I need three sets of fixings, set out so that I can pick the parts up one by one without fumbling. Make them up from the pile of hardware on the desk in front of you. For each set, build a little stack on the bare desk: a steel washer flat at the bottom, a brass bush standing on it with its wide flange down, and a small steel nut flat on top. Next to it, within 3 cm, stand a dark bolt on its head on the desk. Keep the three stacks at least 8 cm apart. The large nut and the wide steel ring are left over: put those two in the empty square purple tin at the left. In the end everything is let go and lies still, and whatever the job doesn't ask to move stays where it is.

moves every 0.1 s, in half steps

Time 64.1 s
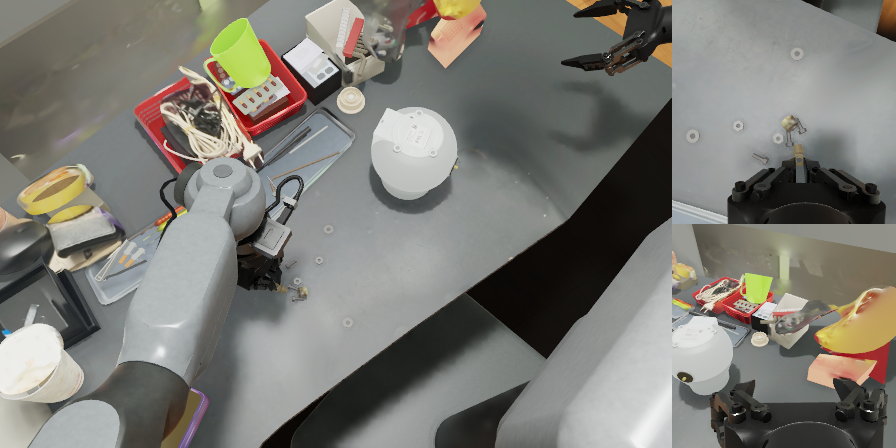C568 R585690401424558529533497594090e656673293 L475741319516598491454500411011e452632244

L500458500
L517464494501494501490
L535480484501488501490
L563492467501484499490
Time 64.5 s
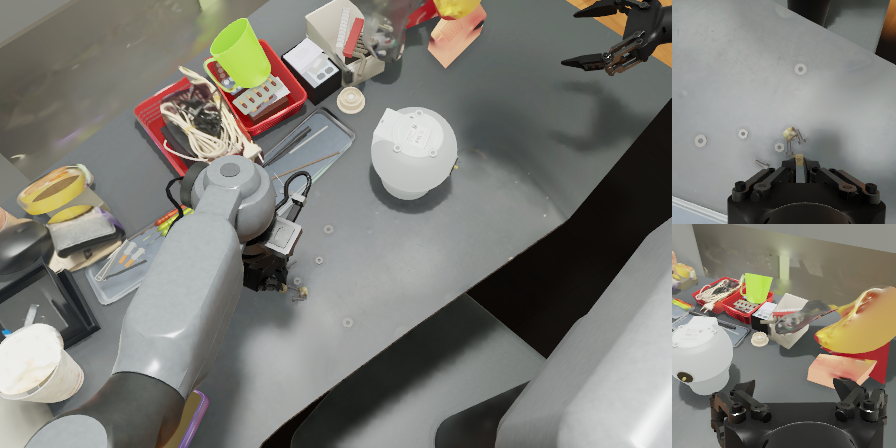C568 R585690401424558529533497594090e656673293 L480736317515599493460500408011e451630241

L580496458501480499490e496504470
L589496456500478497490e498506473
L589496453499480499490
L570506460499484499490
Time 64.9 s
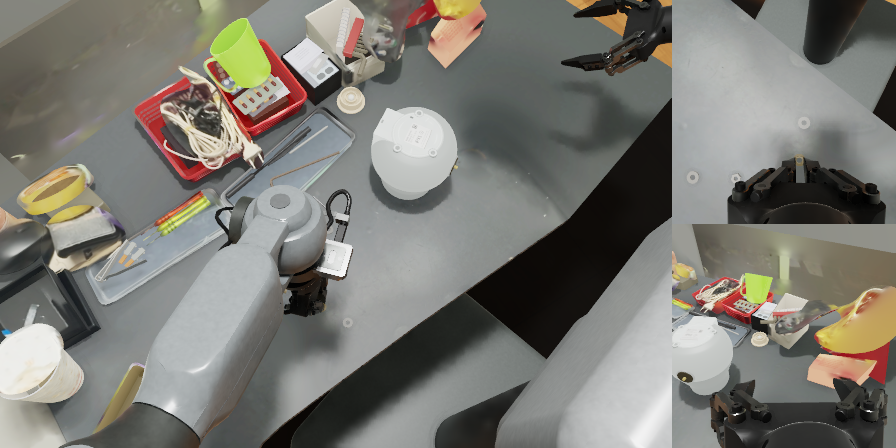C568 R585690401424558529533497594090e656673293 L496735309516599496475500403011e451632236

L556512469501490499490
L525520483500494500490
L511524491
L500518500
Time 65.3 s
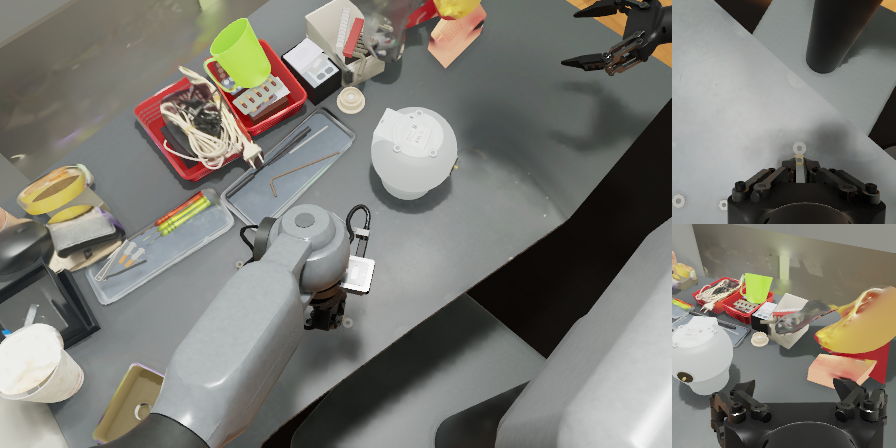C568 R585690401424558529533497594090e656673293 L501739306517599496478500402011e452635234

L500510497
hold
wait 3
L503500500
L510500499
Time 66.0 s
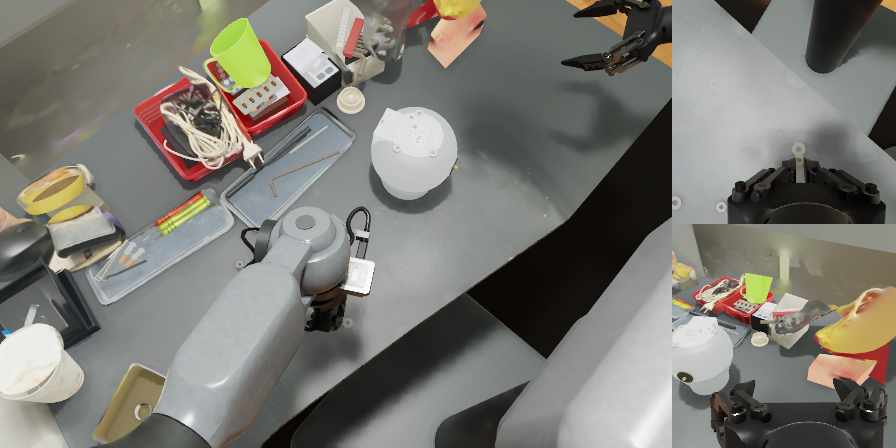C568 R585690401424558529533497594090e656673293 L501740306517599496479500402011e452636235

L514502497
L517502497
L511504497
L507506499
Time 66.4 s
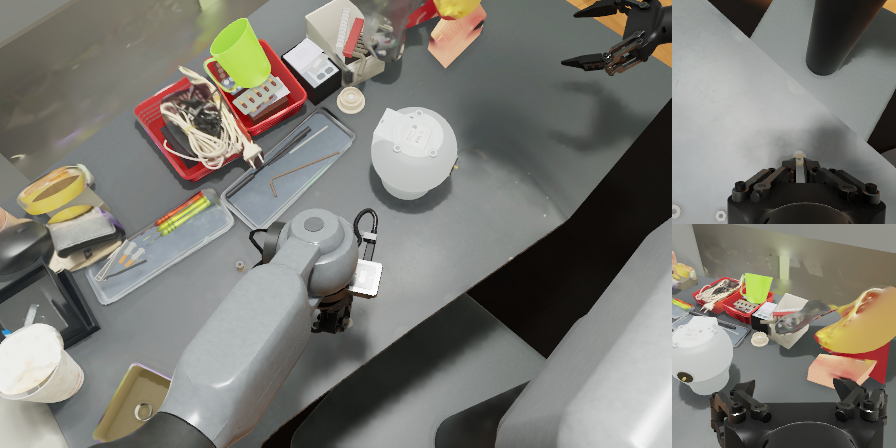C568 R585690401424558529533497594090e656673293 L503741305517599496479500402011e452636235

L504506499
L503504500
hold
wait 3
L500500500500500500514
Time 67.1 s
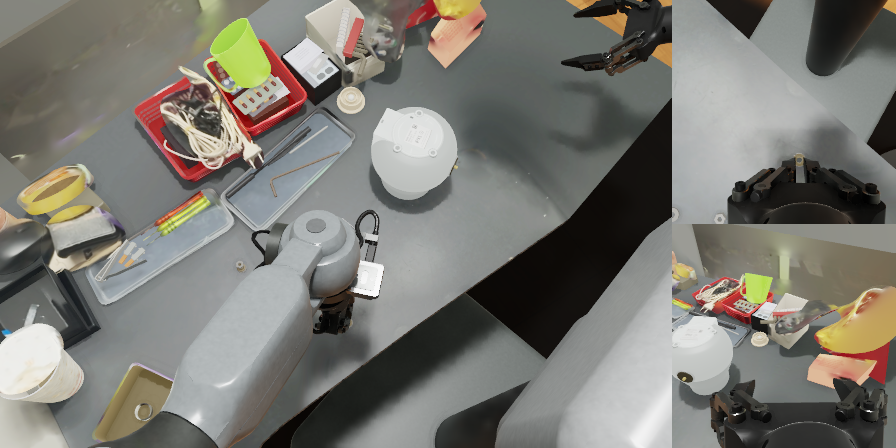C568 R585690401424558529533497594090e656673293 L504741305517599496479500402012e453637235

L500500500500500500512
L500496500500500500510
L500494500
L500488500
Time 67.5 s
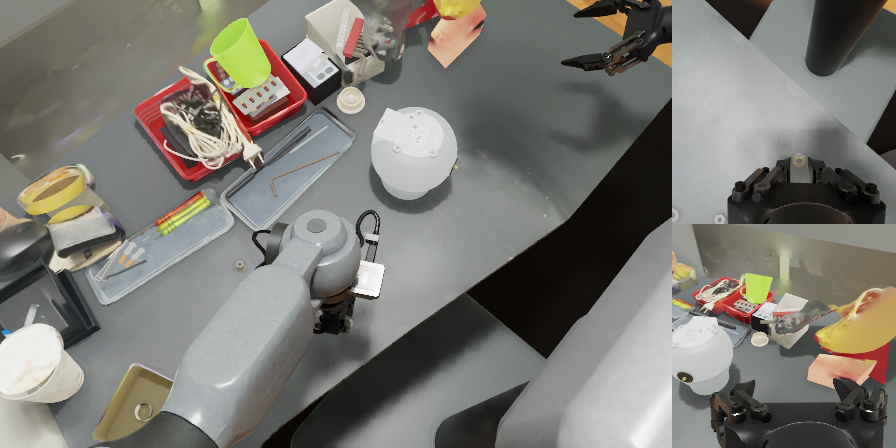C568 R585690401424558529533497594090e656673293 L504741305517599496478500402022e453637235

L499486501
L493478504500496500500
L487470507500492500500
L463474523503480500500
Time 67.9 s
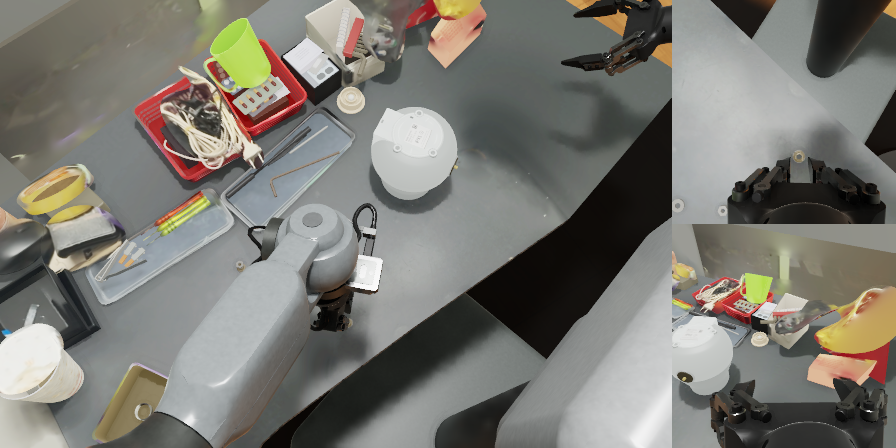C568 R585690401424558529533497594090e656673293 L503737306517598496483499402022e452635235

L444484534503470500500
L424496543501462501500
L417500550500458500500
L431504541500464500500
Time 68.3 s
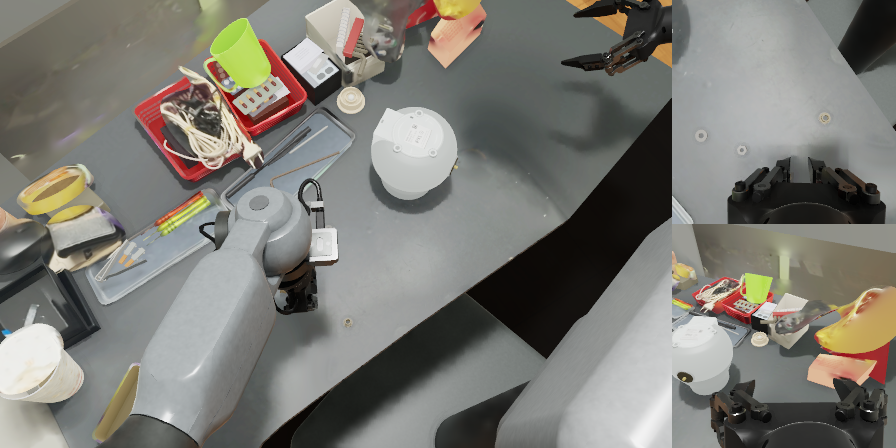C568 R585690401424558529533497594090e656673293 L491736313518598501505500400022e452635233

L448504533501472501500
L476504516500486500500
L490500507
hold
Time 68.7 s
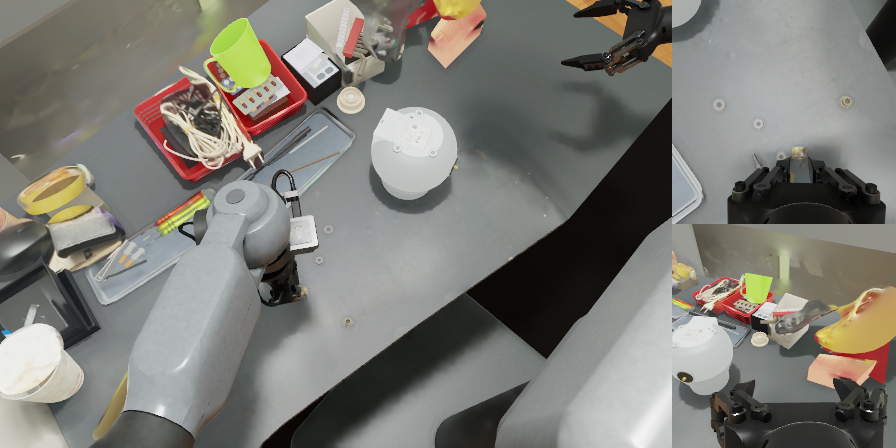C568 R585690401424558529533497594090e656673293 L484737317517599503517500402022e452636234

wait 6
L504506501
L507514501
L507518501
L504518499
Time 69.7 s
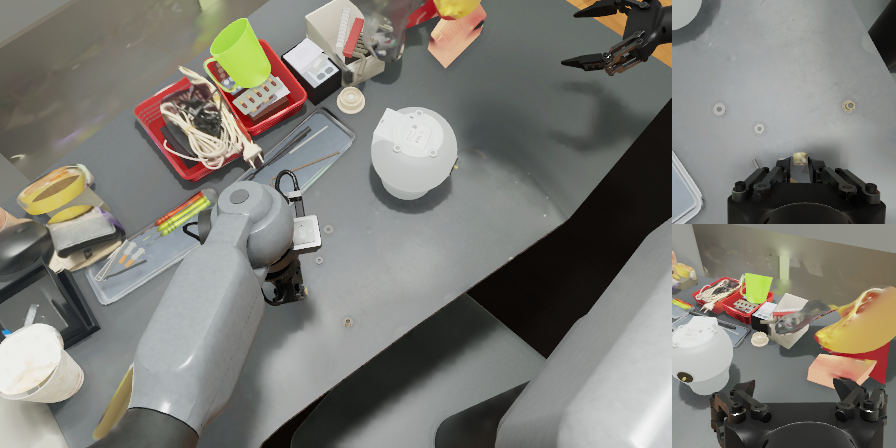C568 R585690401424558529533497594090e656673293 L485739318517598503517500402022e453637235

L503514497
L500512497
L499506499
L500504497
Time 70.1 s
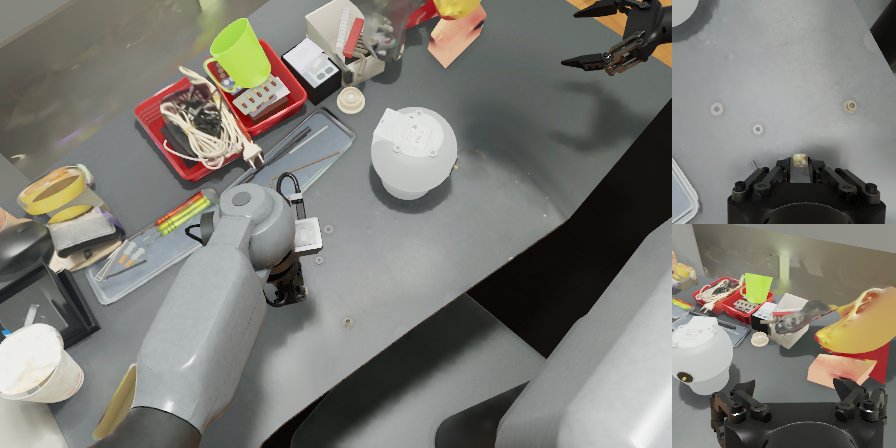C568 R585690401424558529533497594090e656673293 L486741318517598503518500402022e453638235

hold
hold
L501502499500500500486
L500502500500500500486
L500500500500500500490
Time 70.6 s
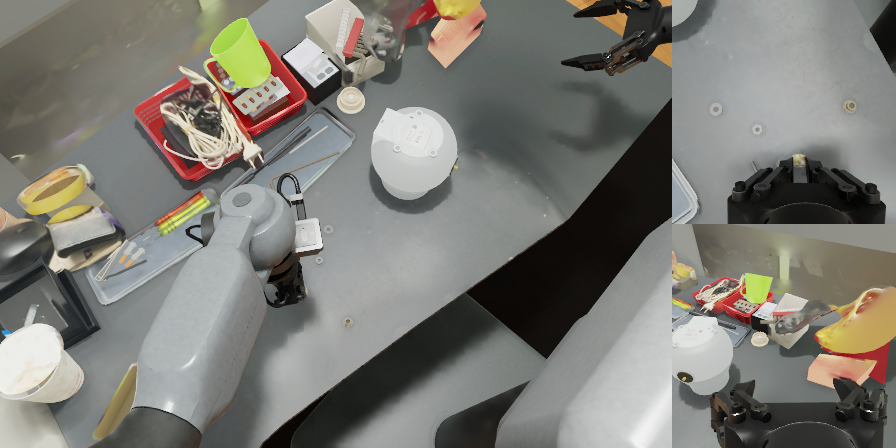C568 R585690401424558529533497594090e656673293 L486741317517598503518500402015e453637235

L500500500500500500493
L500500500500500500493
L500500500500500500493
L500486500
L500472500
L491440494
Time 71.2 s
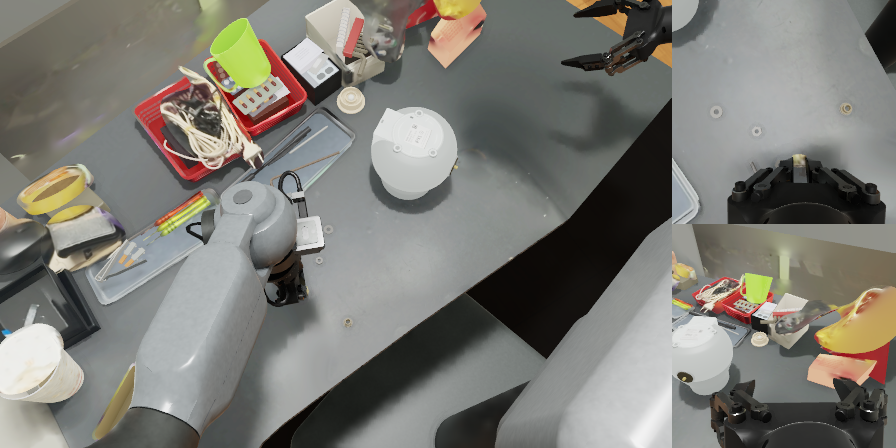C568 R585690401424558529533497594090e656673293 L486737316517598502517499401015e452636233

L482416490501496501490
L456416471501490501490
L440432447503486500490
L422464428501482501490
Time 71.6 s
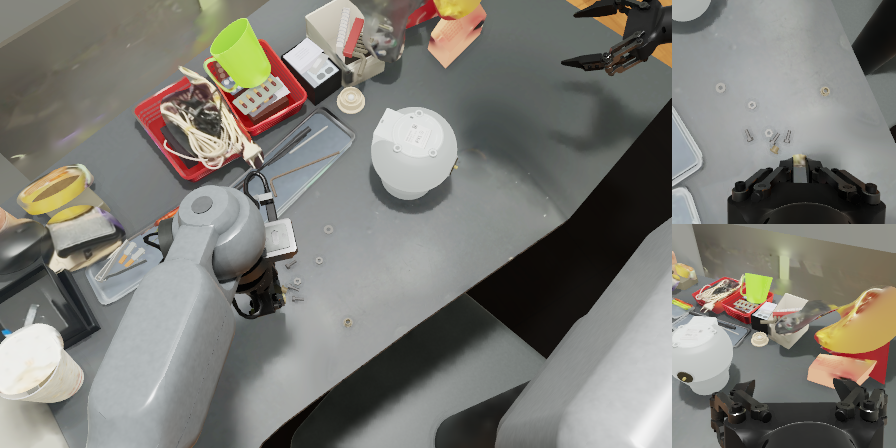C568 R585690401424558529533497594090e656673293 L476724308516599504525500403015e449628222

L420484424500484500490
L419496420500482500490
L415496421503480500490
L417496421501480499490
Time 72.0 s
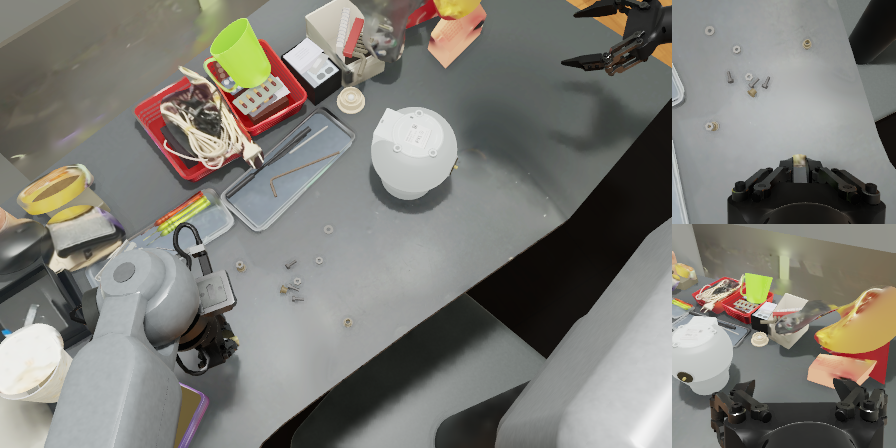C568 R585690401424558529533497594090e656673293 L460723292516598506537500407015e451623203

L416498420500480500490
L415498421501482501490
L413498417500480500490e526492433
L419498426500482500490e524496445
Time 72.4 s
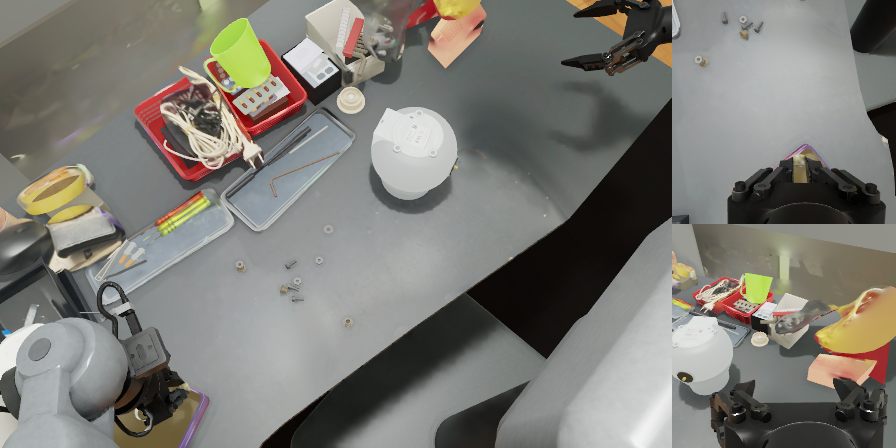C568 R585690401424558529533497594090e656673293 L446723277516598508547500412015e455620191

L426498433499482501490
L450498456500488500490
L472498478501494501490
L489498492
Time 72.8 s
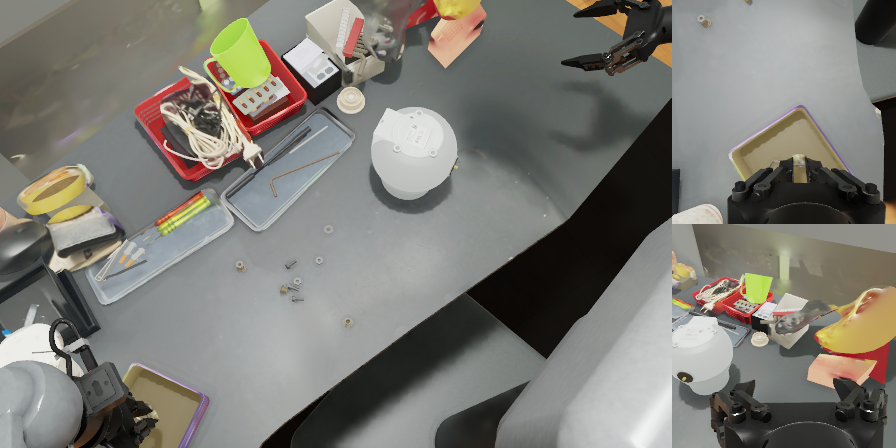C568 R585690401424558529533497594090e656673293 L436723268515598509554500416015e457618185

L494496497
L497496500
hold
hold
L497498500
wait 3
L500520500
L500542500
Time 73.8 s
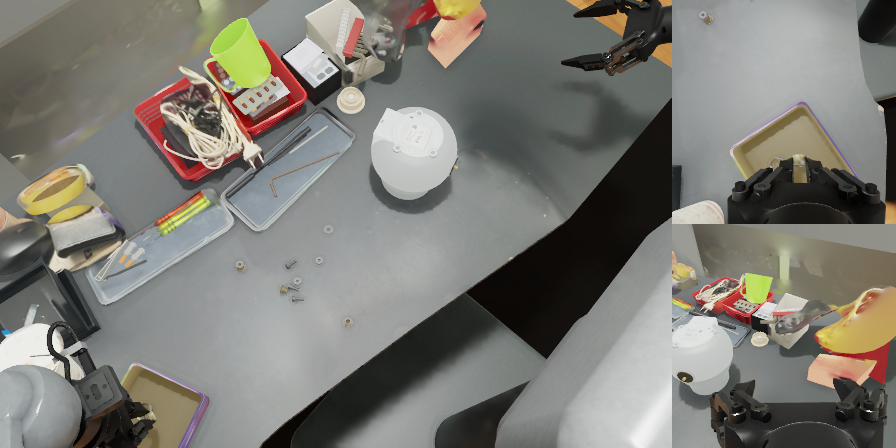C568 R585690401424558529533497594090e656673293 L435725268514599510554501416015e457619185

L504564499
L504572496
L504562496
L501550496
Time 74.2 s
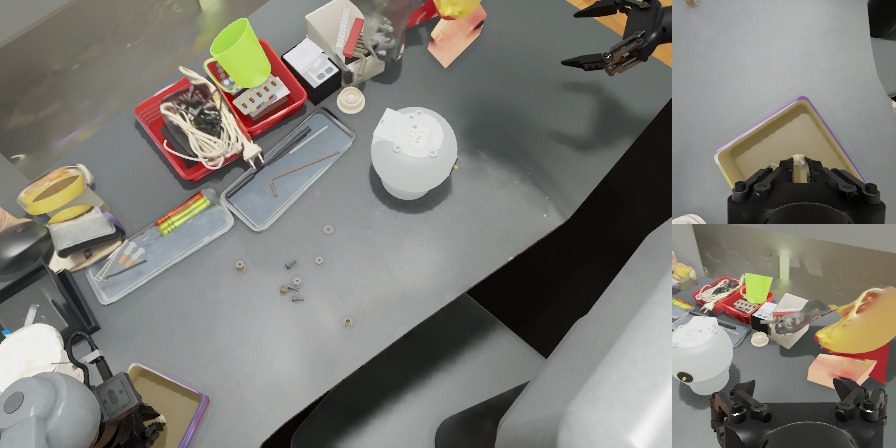C568 R585690401424558529533497594090e656673293 L435736268514599510554501416015e457623188

L501530499
L503518497
L500508500
L503506500
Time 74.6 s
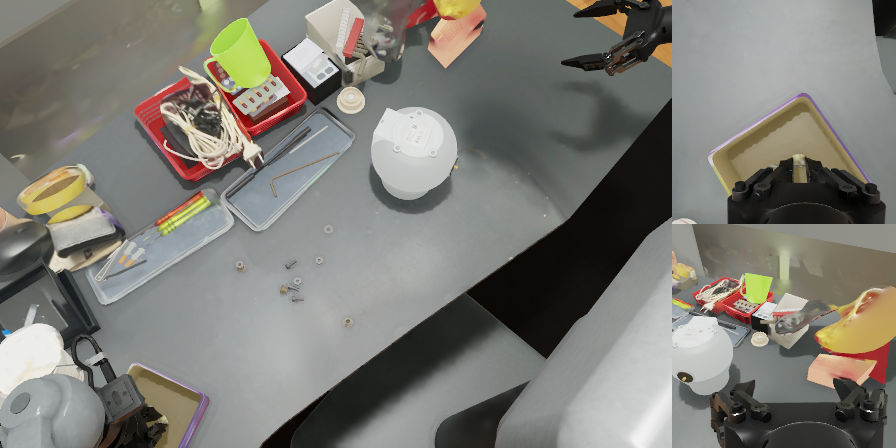C568 R585690401424558529533497594090e656673293 L435739268514599510554501416015e456624189

L503504500
L503504500
hold
hold
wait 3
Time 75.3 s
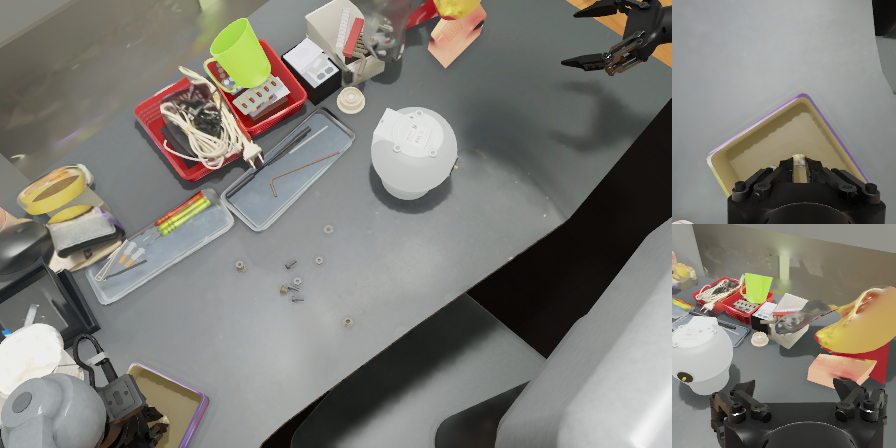C568 R585690401424558529533497594090e656673293 L435740268514599510554500416015e456624189

L500500500500500500514
L500500500500500500506
L500484500
L500470500
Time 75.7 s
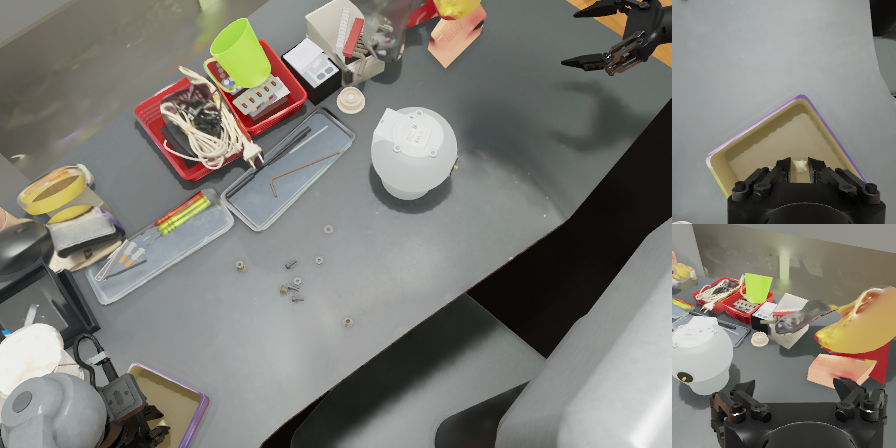C568 R585690401424558529533497594090e656673293 L436739267514599509554500416022e456623189

L497438500
L497412503
L496408507
L497416509
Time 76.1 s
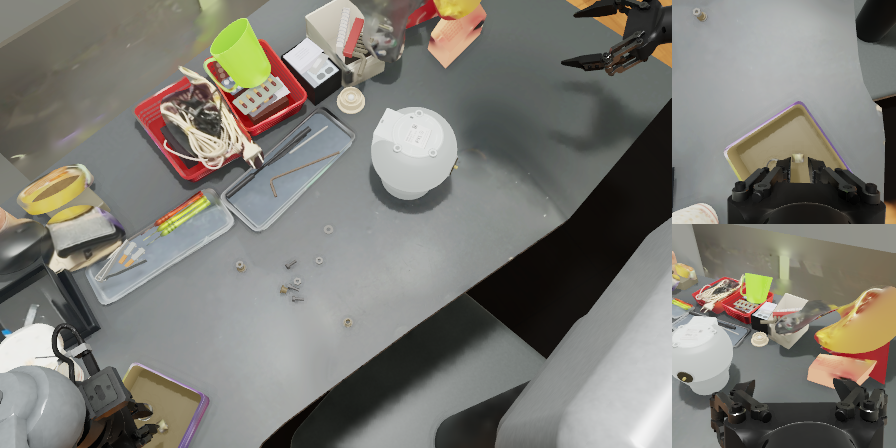C568 R585690401424558529533497594090e656673293 L435724267515599509554499416021e457619185

L499450504497500506500
L496476504494500511500
L503494503496502507500
L504496504499502504500
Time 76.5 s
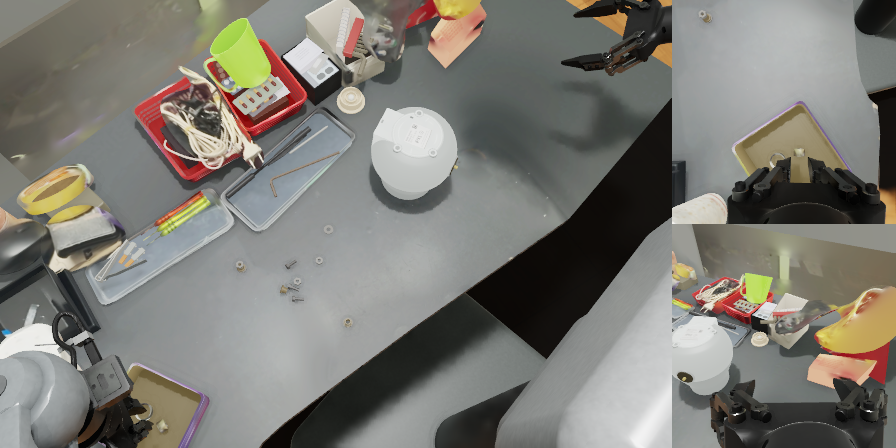C568 R585690401424558529533497594090e656673293 L435719267509599506554500416021e457617184

hold
hold
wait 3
R500498503e503498503
R499492507503498497500e511494511
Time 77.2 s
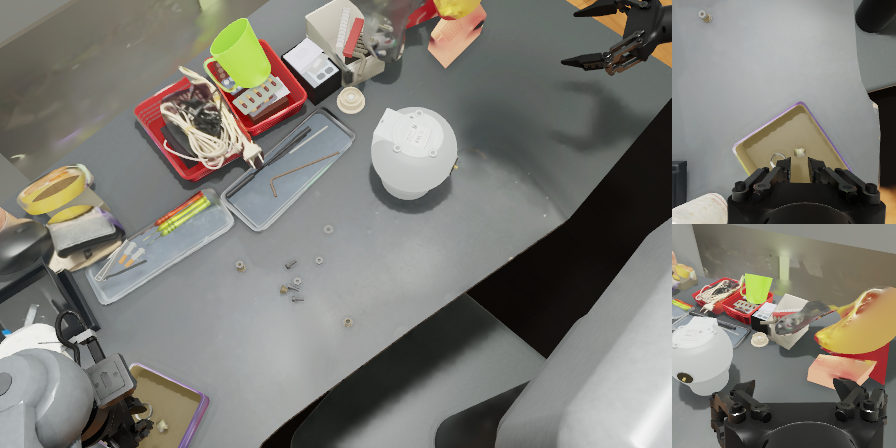C568 R585689402424558529533497594090e657672294 L435719268509599506554500416021e457617184

R496484516506494497500e523486522
R492474523508492494500e536476535
R489468528510490493500e544466546
R480460531513486493500e551456559
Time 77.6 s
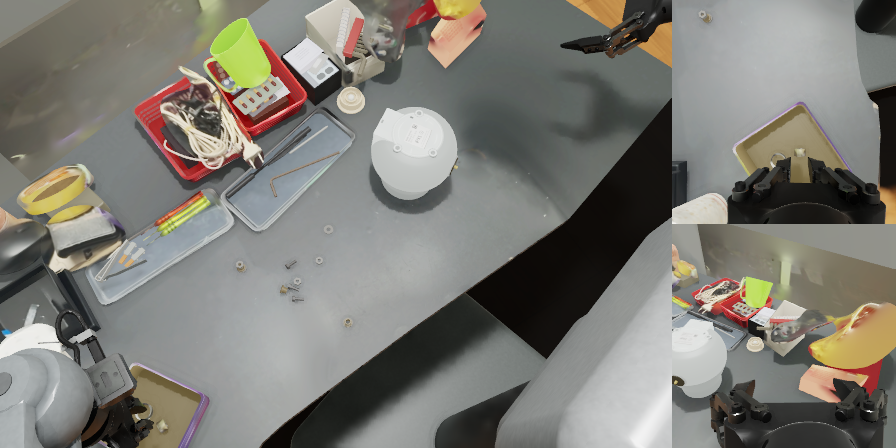C568 R583683406424558528528490595090e664667301 L435719268509599506554500416021e457617184

R472456534515484490500e554446570
R462454533514482489500e557436582
R449450529514478489500e554424593
R438450526513476487500e549414604
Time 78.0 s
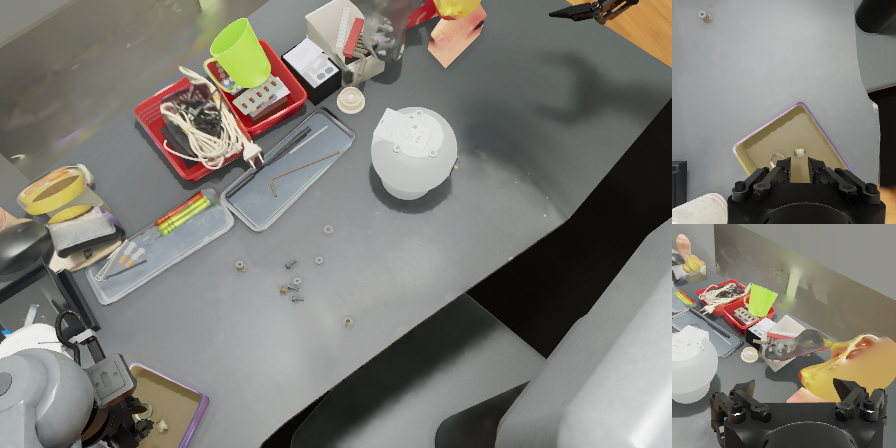C568 R574673413424560525516479597090e674654317 L435719268509599506554500416021e457617184

R425454519513474487500e539404611
R411460508513472487500e526396616
R400468496510470487500e512390622
R388476482507468487500e494384626
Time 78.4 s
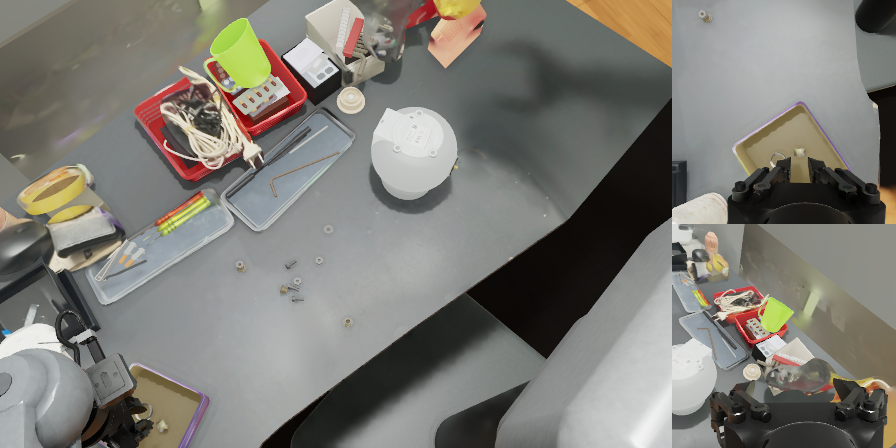C568 R556665414424563516497472596090e678635339 L435719267509599506554500416021e457617184

R381488470506468486500e475382627
R375502456503468486500e456384625
R372514441500468486500e436388622
R372526427497470486500e417394615
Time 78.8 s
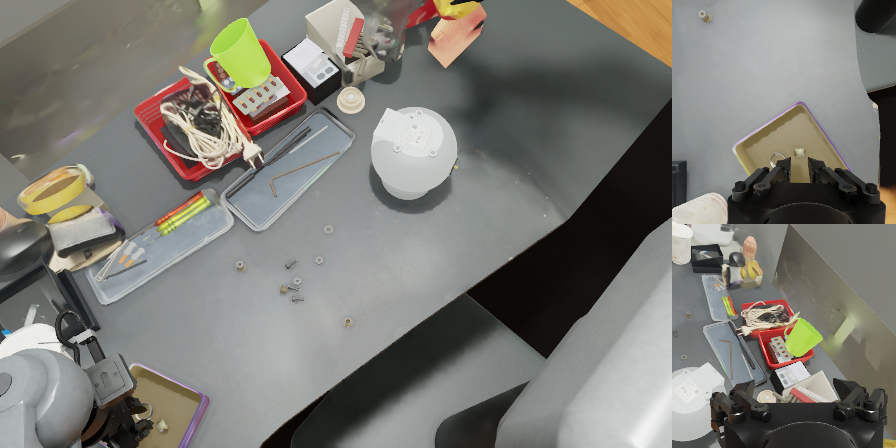C568 R531664405427568502476472593090e669613362 L435719267509599506554500416021e457617184

R374538412496470484500e399402608
R381550399496472484500e386414598
R388560389493474484500e375426587
R402566383493474484500e366436573
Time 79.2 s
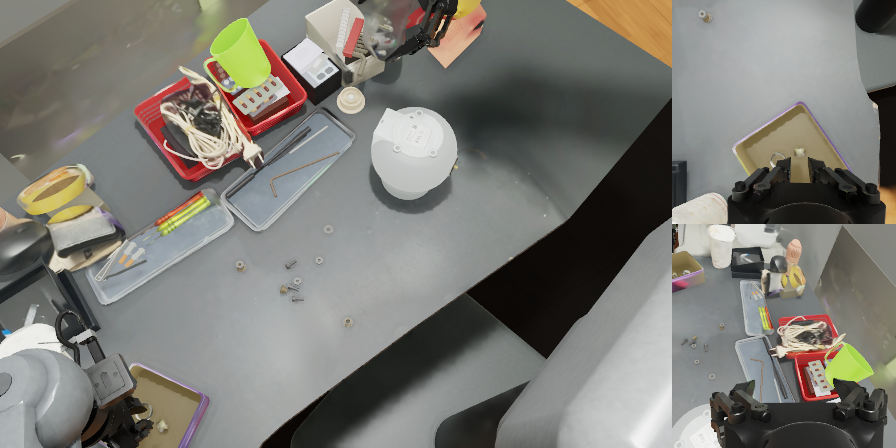C568 R508673386434574486458479589090e647597380 L435719267509599506554500416021e457617184

R410568380493476484500e360448562
R426576373491478483500e359460549
R435576372493480484500e362472538
R448576376493482484500e367482526
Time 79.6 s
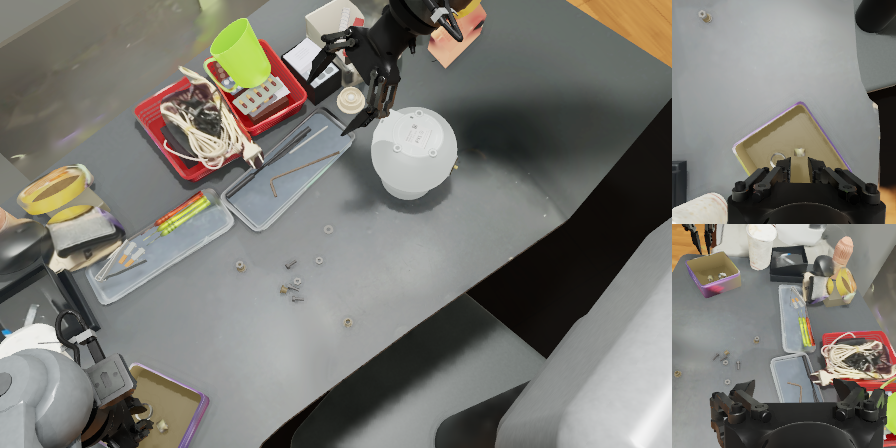C568 R493686363443578474446489584090e622590389 L435719267509599506554500416021e457617184

R461572380491484486500e376488515
R470566391493486487500e388494508
R481560403496488487500e400500502
R485550415497490492500e415502498
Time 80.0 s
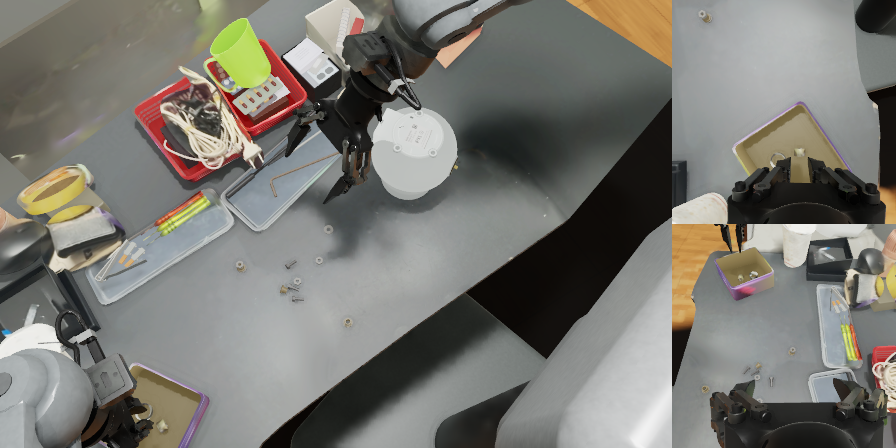C568 R487697343452581466439497579090e601589391 L435719267509599506554500416021e457617184

R492540431497490492500e434504496
R497530449499492493500e450504496
R496518470e470502496
R499508487e487500499
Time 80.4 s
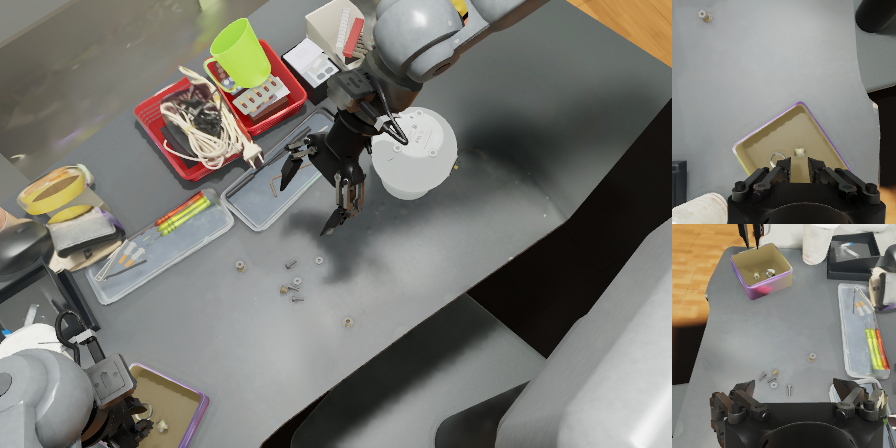C568 R486702335456582464436499577090e592589390 L435719267509599506554500416021e457617184

R501504496
hold
hold
hold
R500522497499500499460
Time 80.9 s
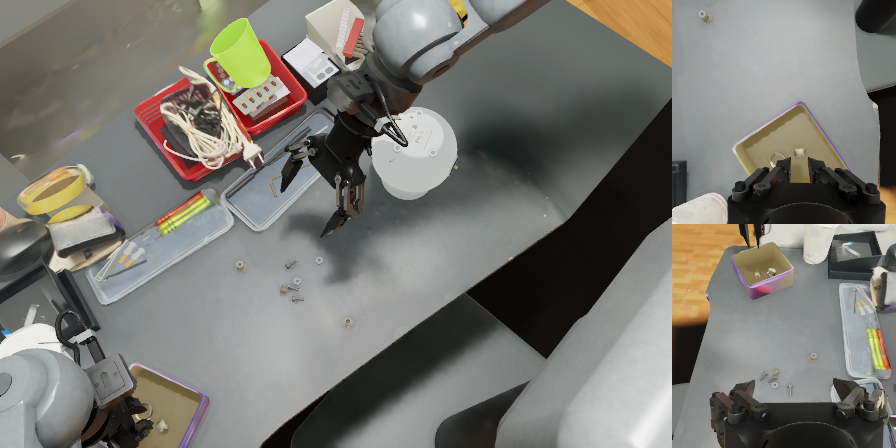C568 R486702334456582464436500577090e592589390 L435719267509599506554500416021e457617184

R497544497500500500460
R494580494500500500460
R493600487499500499460
R491612483500500497462
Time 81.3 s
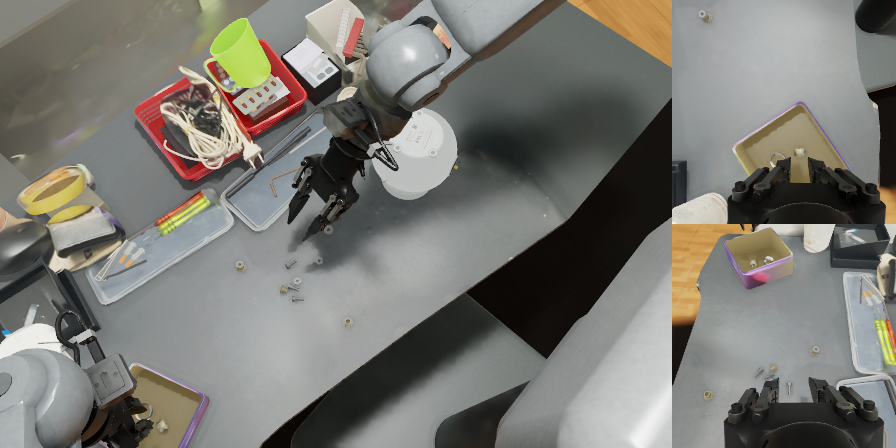C568 R484718333455582464436499577028e585598390 L435719267509599506554500416021e457617184

R489610480500500497476
R491602483500500497490
R496596487
R499564493
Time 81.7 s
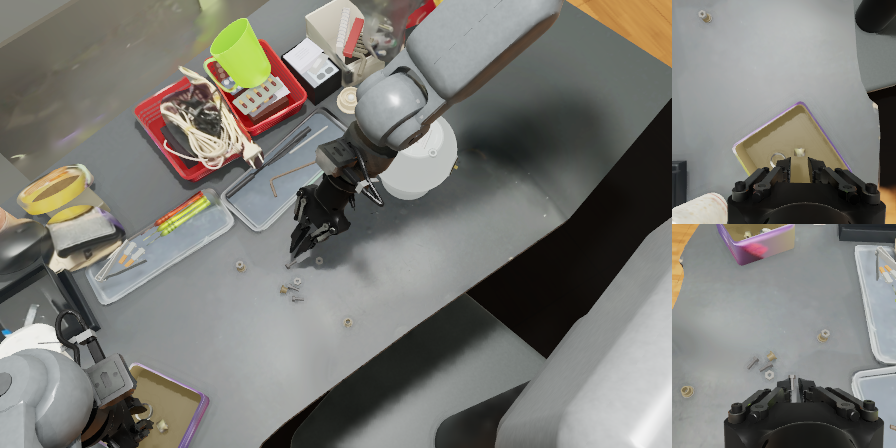C568 R482736330456582464437500577011e576609387 L435719267509599506554500416021e457617184

R501536496
R499512501
R499506501
hold
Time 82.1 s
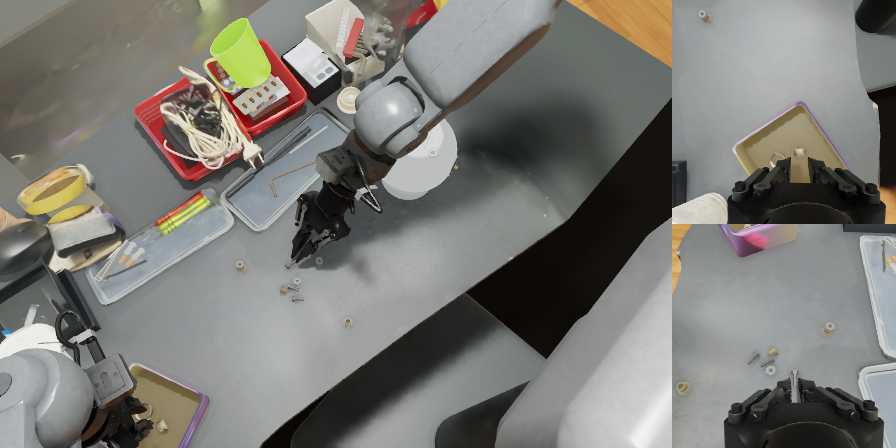C568 R482739330456582464437500577011e575612387 L435719267509599506554500416021e457617184

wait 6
R499502499
R499504499
R496510496
R493514496
R494516494
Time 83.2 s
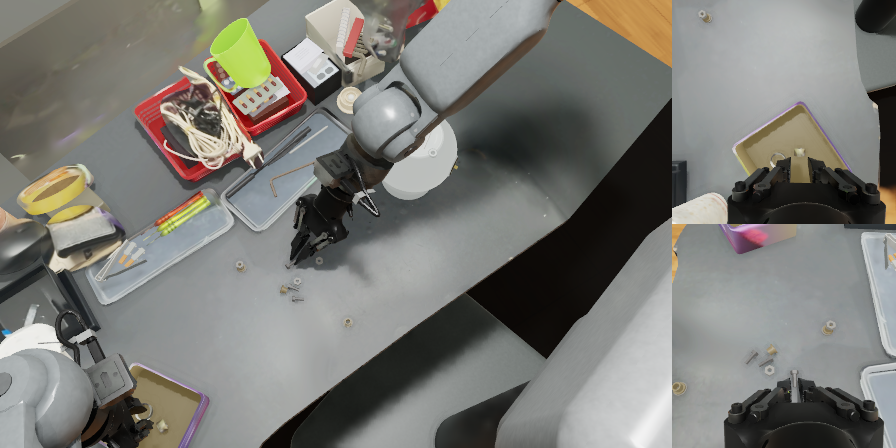C568 R481742330456582464436500577011e574613386 L435719267509599506554500416021e457617184

R493514496
R494510497
R497506497
R500504497
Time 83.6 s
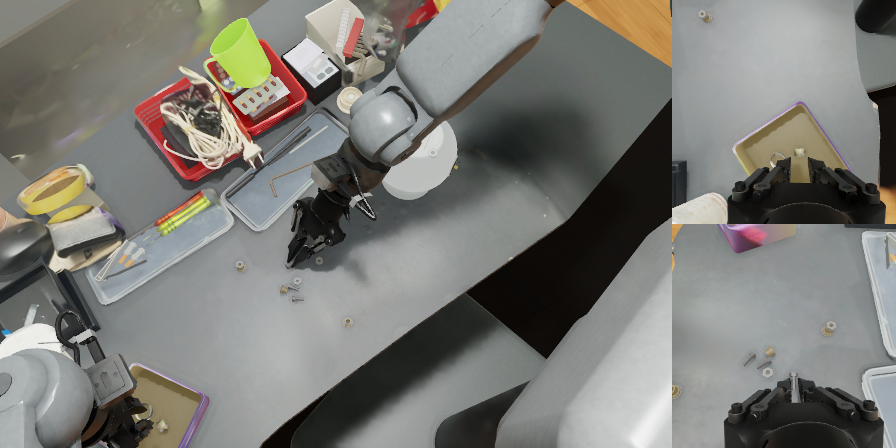C568 R480743329456582464436500577011e572615385 L435719267509599506554500416021e457617184

R501504499
R503504500
R503504500
R503504500
R503504500
R506504500
R506504500
R506504500500500500489
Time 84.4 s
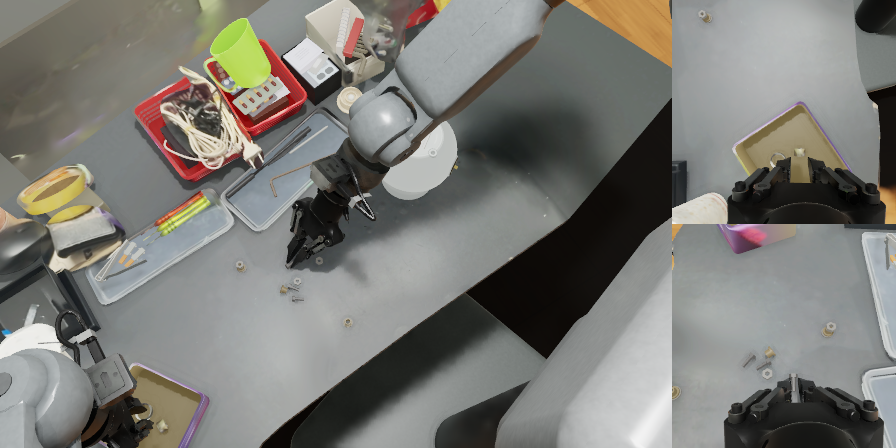C568 R480743329455582464436499577010e572615385 L435719267509599506554500416021e457617184

R504504499500500500489
R506504500499500499493
R506504500499500499493
R504504501500500497493
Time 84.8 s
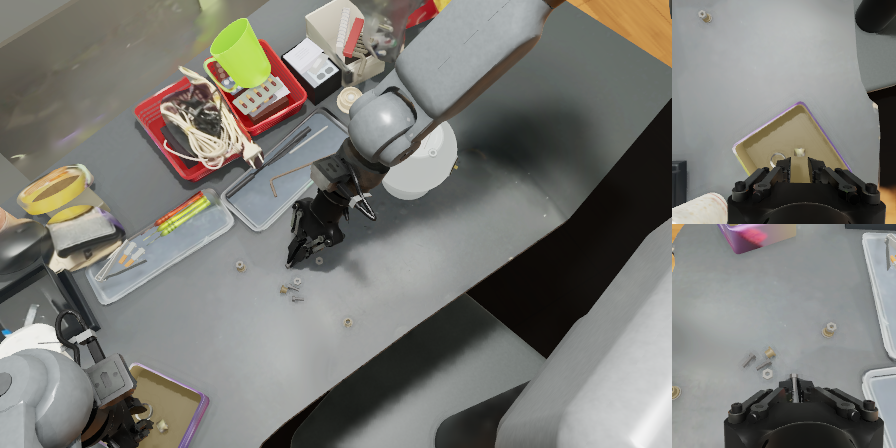C568 R480743329455582463436500577008e572615385 L435719267509599506554500416021e457617184

R504494501
R504482501
R501460501500492503493
R499440504500486506493
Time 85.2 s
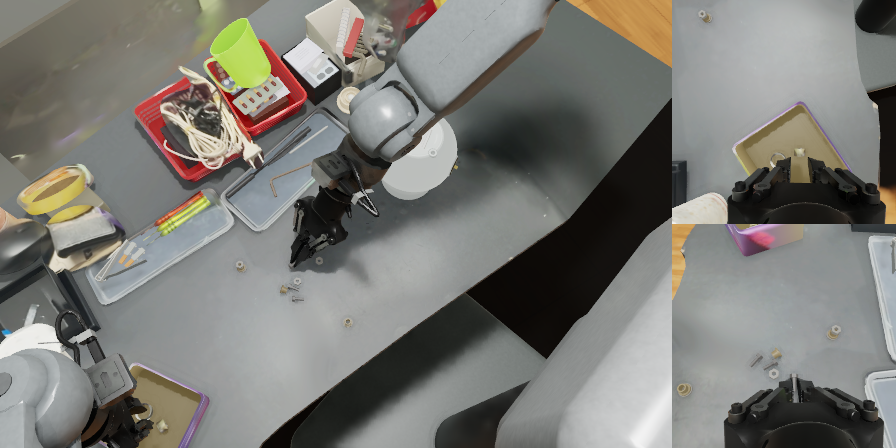C568 R481739328458582462433500574008e573612386 L435719267509599506554500416021e457617184

R499452516506464511493
R503470520510444515493
R506490534517434517493
R503494531521428521493
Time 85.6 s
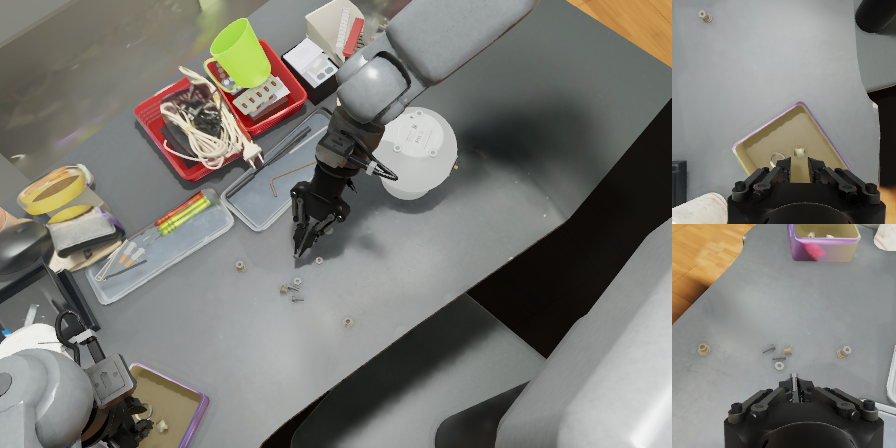C568 R483734330466581452412490546008e571606386 L435719267509599506554500416021e457617184

R502496530527430524493
R504498527531432525493
R504496524537434528493
R504494524543440528493
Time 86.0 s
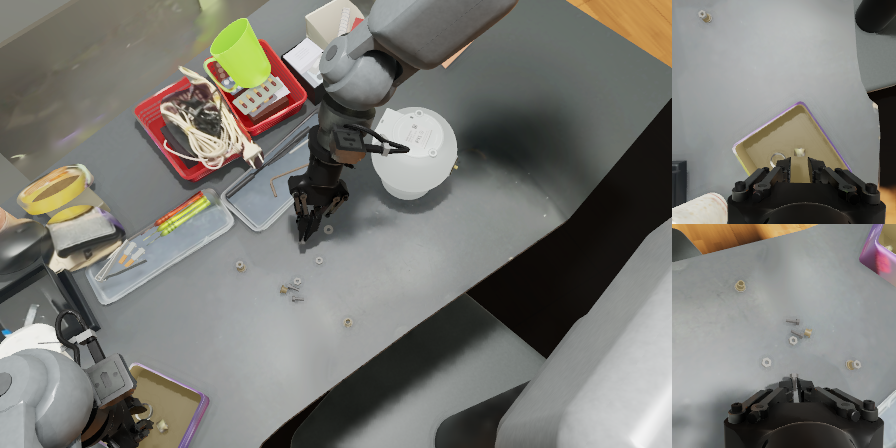C568 R485735338474587459407466487008e565599383 L435719267509599506554500416021e457617184

R509490517550448529493
R511490514555452532493
R516490507560460531493
R516492507564470532493
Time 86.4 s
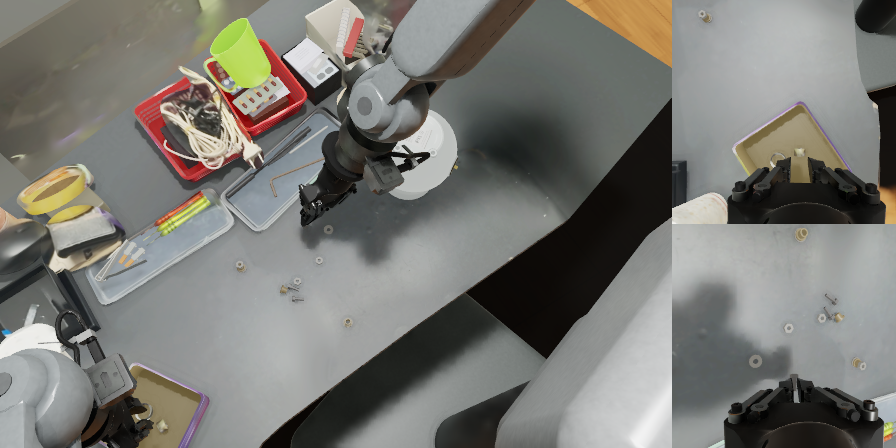C568 R486734345460591491425462445008e561590379 L435719267509599506554500416021e457617184

R520494500565478531493
R524498498568486528493
R527504496571494525493e547680538
R527510487569498524493e629784563
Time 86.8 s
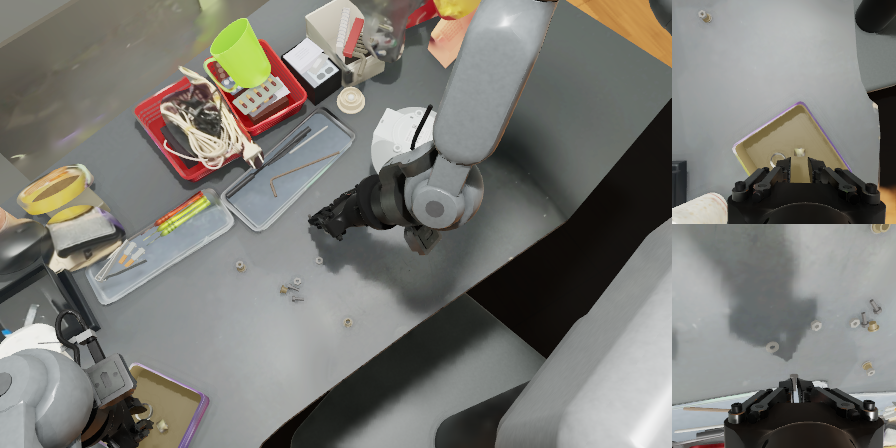C568 R488735345445580522439480423008e553598374 L435719267509599506554500416021e457617184

R514506525574516536493e650826541
R516504552587528546493e629832486
R519512561575532543493e609790461
R527522555562534539493e594746444
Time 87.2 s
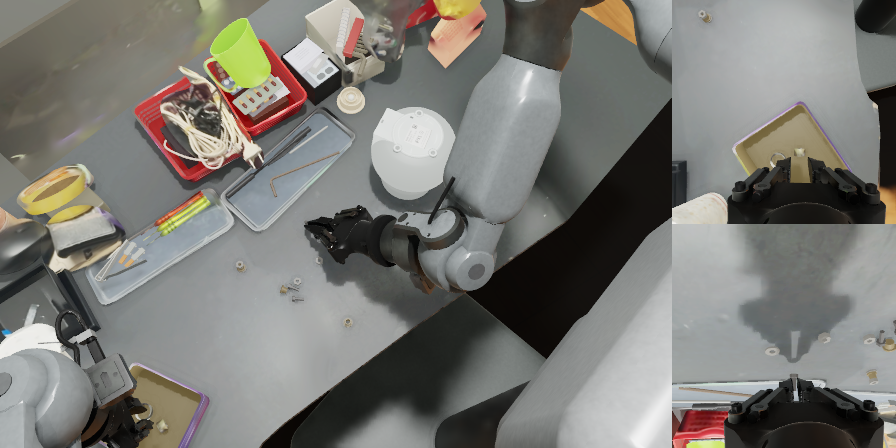C568 R486737347435561544441495419008e564630377 L435719267509599506554500416021e457617184

R536524541543530528493e586688450
R540530522523520514493e575626464
R530530504503510500493
R506506508
